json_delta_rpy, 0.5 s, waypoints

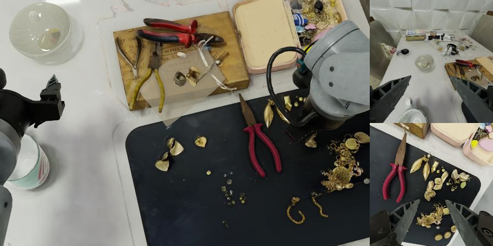R 345 -259 54, 5 -11 -99, 42 -90 12, 54. L 455 194 172, 79 -14 -59, -15 -99 2, 83. Camera 99 19 832, 35 -7 -93, -19 -98 0

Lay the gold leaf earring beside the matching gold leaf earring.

{"right": {"position": {"x": 4.6, "y": -1.0, "z": 43.5}, "rotation": {"roll": 0.5, "pitch": -0.8, "yaw": 0.0}, "grip": 0.90}}
